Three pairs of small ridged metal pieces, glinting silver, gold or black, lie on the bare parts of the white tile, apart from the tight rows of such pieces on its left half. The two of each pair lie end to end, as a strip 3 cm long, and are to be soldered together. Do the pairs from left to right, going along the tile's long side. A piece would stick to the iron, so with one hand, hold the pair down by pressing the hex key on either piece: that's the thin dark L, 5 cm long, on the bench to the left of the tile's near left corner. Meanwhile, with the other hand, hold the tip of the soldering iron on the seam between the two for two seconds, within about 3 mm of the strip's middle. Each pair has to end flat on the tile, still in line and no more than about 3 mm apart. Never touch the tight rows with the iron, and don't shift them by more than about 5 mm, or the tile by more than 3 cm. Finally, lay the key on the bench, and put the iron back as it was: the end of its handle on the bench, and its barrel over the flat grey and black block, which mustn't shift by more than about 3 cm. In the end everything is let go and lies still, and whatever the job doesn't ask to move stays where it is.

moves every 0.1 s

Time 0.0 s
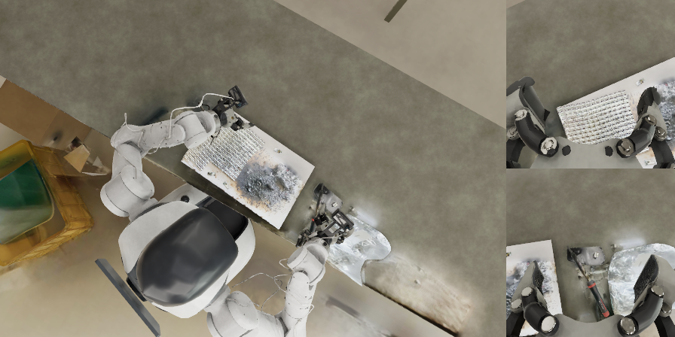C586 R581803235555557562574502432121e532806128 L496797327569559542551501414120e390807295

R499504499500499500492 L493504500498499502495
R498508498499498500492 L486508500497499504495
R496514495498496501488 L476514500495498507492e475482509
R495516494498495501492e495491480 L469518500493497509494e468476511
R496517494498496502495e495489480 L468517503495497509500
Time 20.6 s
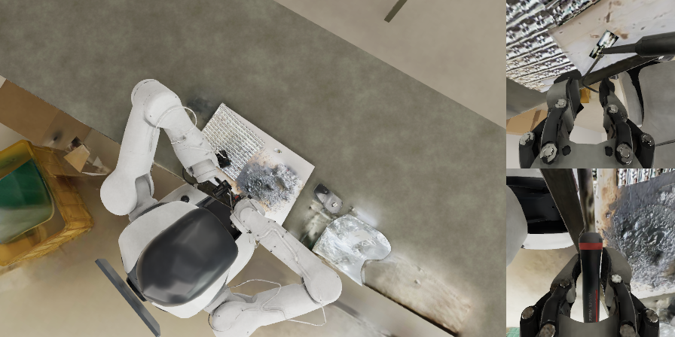C586 R488846242482597515574503567025e555763180 L448853269484598493540500408022e435726311

R502502499
R502502500
R501502499
R501502499
hold
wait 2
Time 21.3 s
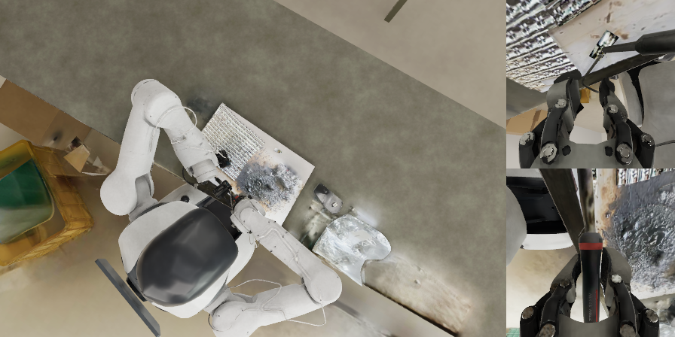C586 R488847242482597515574503567025e555763179 L448853270484598493540500408022e435726311

hold
hold
hold
hold
hold
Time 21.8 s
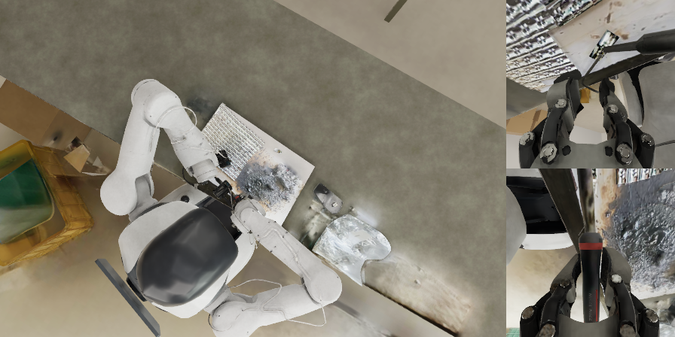C586 R488847242482597515575503567025e555763179 L448853270484598493540500409022e435726311

hold
hold
hold
hold
hold
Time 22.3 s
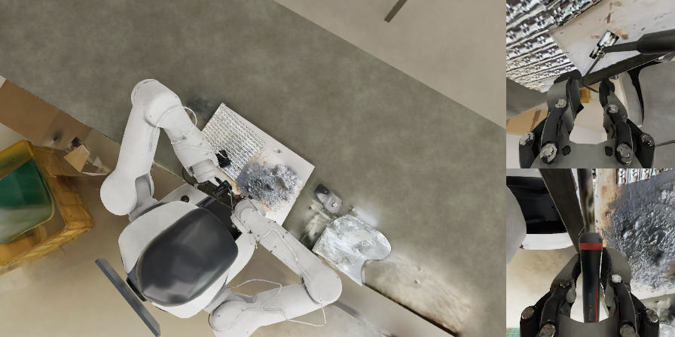C586 R488847242482597515575503567025e555763179 L448853270484598493540500408022e435726311

hold
hold
hold
hold
hold
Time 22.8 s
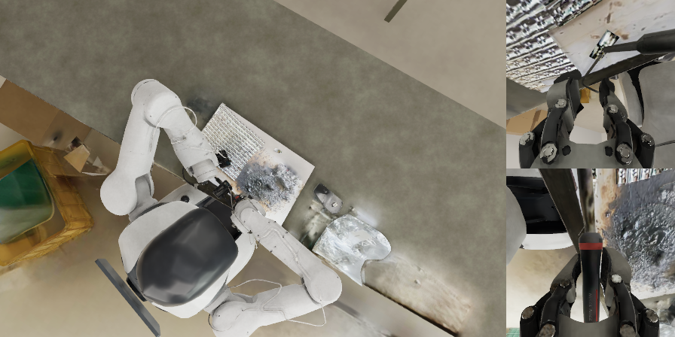C586 R488847242482597515575503567025e555763179 L448853270484598493540500408022e435726311

hold
hold
hold
hold
hold
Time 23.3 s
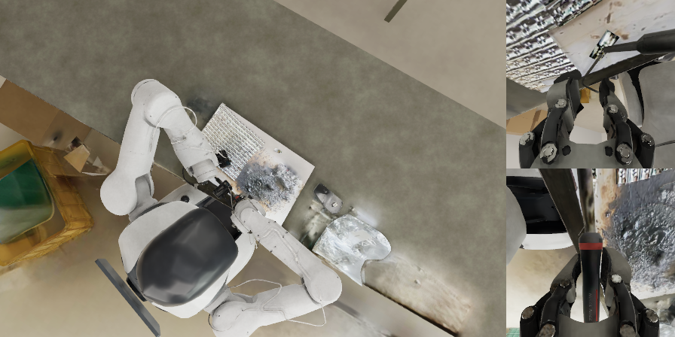C586 R488847242483597515575503567025e555763179 L448853270484598493540500408022e435726311

R499498501
R499496502
R499493501 L500498500
R499490502 L500496500
R504492498 L500494499
R510495494 L500493499
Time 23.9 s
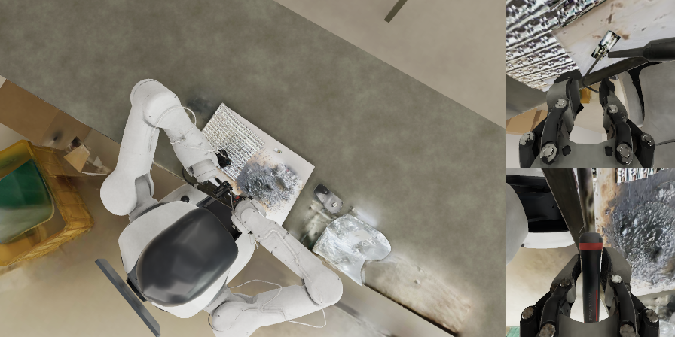C586 R489845241482597515574503567025e555762177 L448852270484599493540500408022e435725311

R520497486 L504495495
R527497481 L509497493
R522497486 L508498493
R521498487500501499490 L513498490
R522499485 L518498487
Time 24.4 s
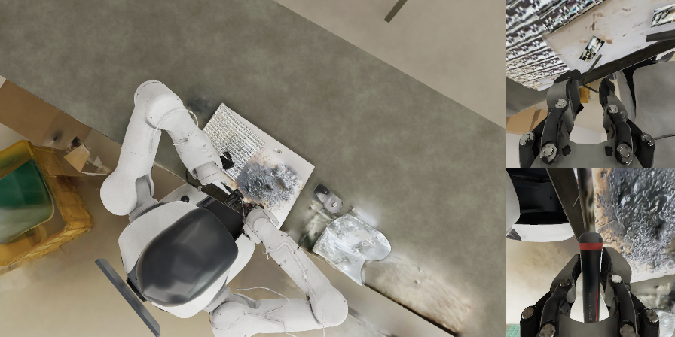C586 R500844233483597514574503567025e558760164 L453851267484599493541500409022e438725310

R523500485 L520498487
R514499491 L512499491
R510499495 L511500492e512498492
R508499495 L511500491e514497490
R508499496 L513500492
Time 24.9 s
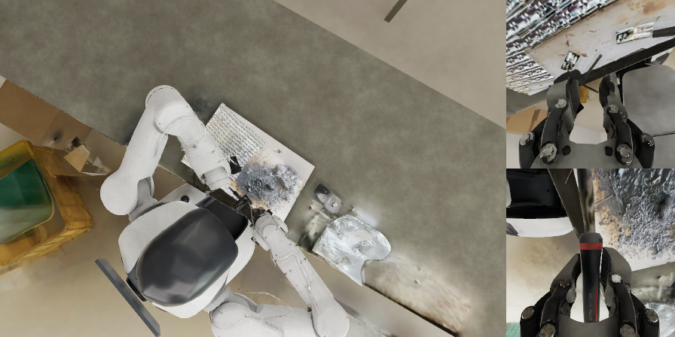C586 R507845228483598514575503566025e558759154 L460851263484598493540500409022e444726307

R506499497 L511499493
R505499498 L508499494
R504499498500500499490 L505500494
R503499499 L504500495
R502499500 L504500496e507496493
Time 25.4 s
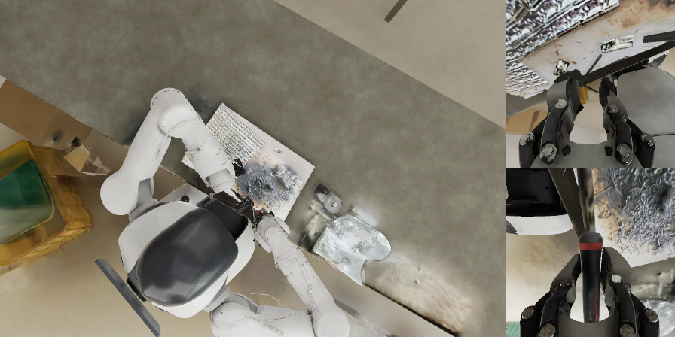C586 R509845227484598514575503566025e558759152 L463851261484598493540500408022e447727305

R502499500 L505499496e507495492
R502499500 L506499497
L504499497
L501499498
L499499498
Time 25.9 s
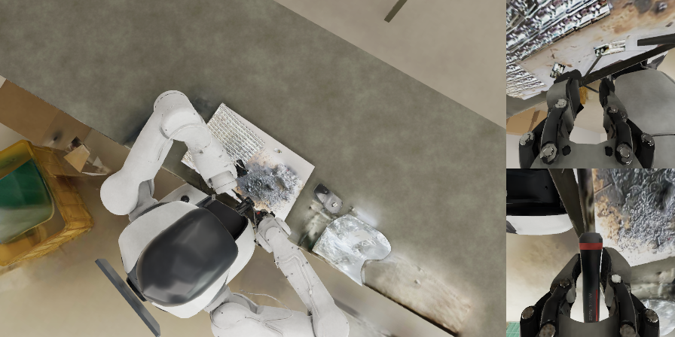C586 R509845226484598514575503566025e558759152 L465851260484599493540500408022e450726303

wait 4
R497500502 L500501499
R494500504 L500503499
R491501505 L500503499
R490501505 L500503500
R491501504 L500502501
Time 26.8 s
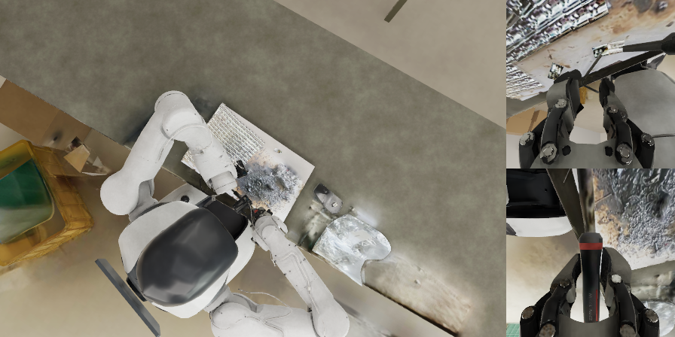C586 R507844229484598515575502567025e558759155 L465852260484598493540500408022e450727303

R493501503
R495501502 L501501500
R495501502 Le503497496
R494502502 L500502500e504497496
R494502502 L501501501
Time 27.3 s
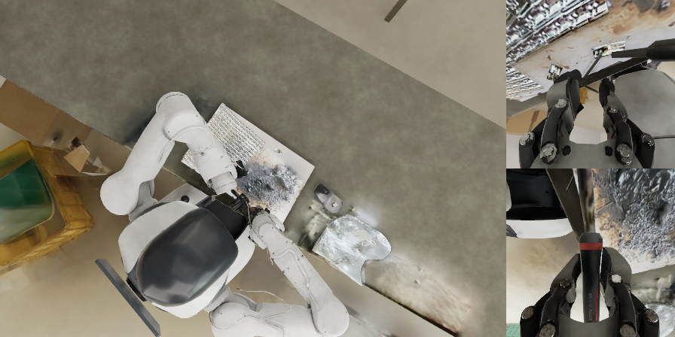C586 R504845230484598515575502567025e558759158 L464853259484598493540500408022e451727302

R496501501 L501501501
hold
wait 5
R500502500 L500501500
R500503500
R501503499
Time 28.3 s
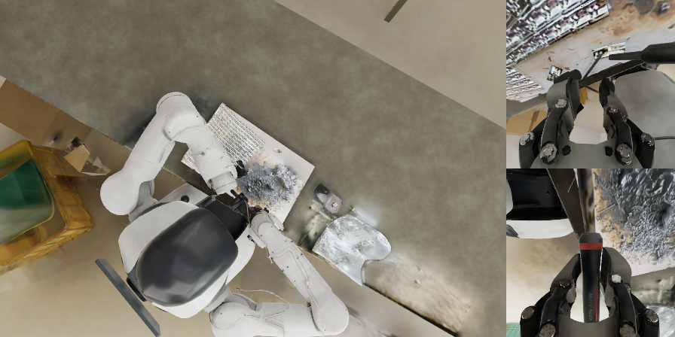C586 R504845230484598514575503566025e558760159 L465853260484598493540500408022e451727302

R501503499
R501503499
R501503499
R501502500
R501502500
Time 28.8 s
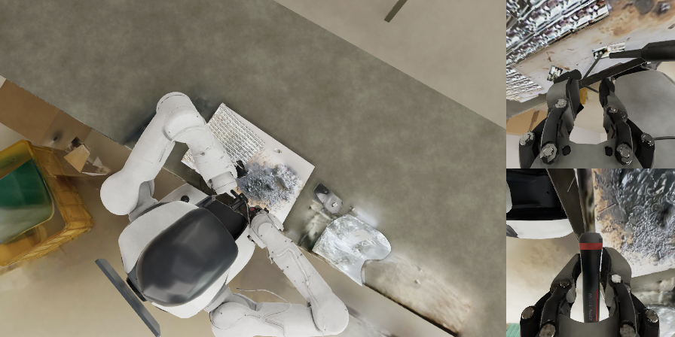C586 R504846230484598514575503567025e558760159 L465853260484598493540500408022e451727302

R501502499
hold
hold
hold
hold
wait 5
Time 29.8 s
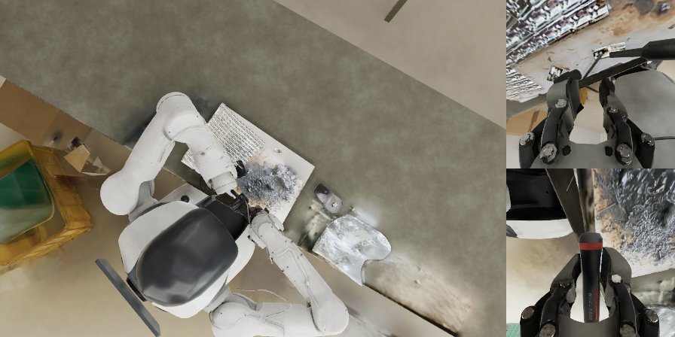C586 R504847230484598514575502566025e558760158 L465853260484598493540500408022e451727302

hold
hold
hold
hold
hold
